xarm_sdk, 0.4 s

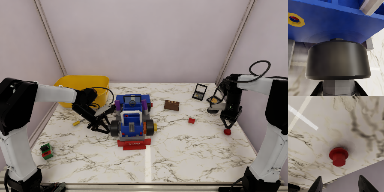R 303 -442 70, -18 -18 -97, 72 -70 0, 48. L 275 175 59, -21 -72 -66, -94 -4 35, 42. Camera -161 -1 647, 76 0 -65, 0 -100 1
right.set_servo_cartesian([302.7, -442.2, 70.1, -179.7, 14.8, 45.8])
right.set_gripper_position(428)
left.set_servo_cartesian([275.5, 174.5, 58.8, 152.2, -41.6, -68.1])
left.set_gripper_position(374)

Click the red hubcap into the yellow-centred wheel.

right.set_servo_cartesian([296.5, -448.5, 46.0, -180.0, 15.2, 45.9])
right.set_gripper_position(433)
left.set_servo_cartesian([275.5, 174.7, 58.7, 152.3, -41.6, -68.3])
left.set_gripper_position(0)
